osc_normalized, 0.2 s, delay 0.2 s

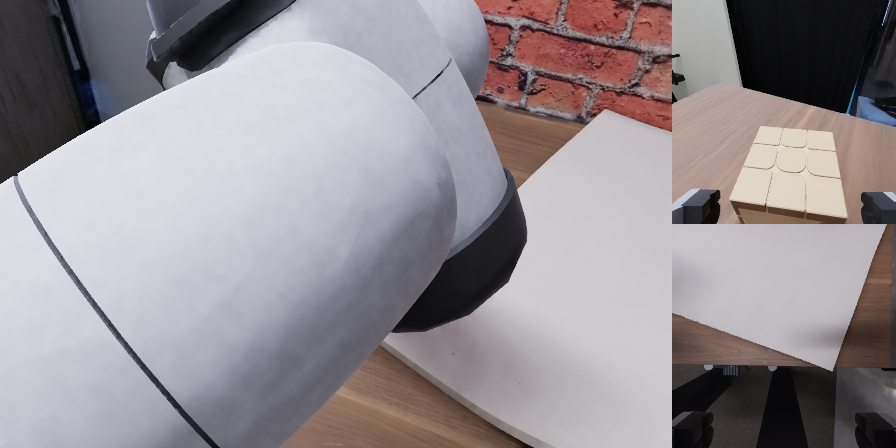R 326 -248 301, -2 -3 -100, 1 -100 3, 78. L 567 549 48, -37 73 -58, 89 45 -1, 78. Camera 73 54 546, 69 30 -66, 40 -92 0

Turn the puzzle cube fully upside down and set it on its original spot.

[0.000, 0.000, 0.000, 0.000, 0.000, 0.000, -0.99, 0.048, -0.088, 0.160, 0.000, 0.000, 0.000, -1.00]
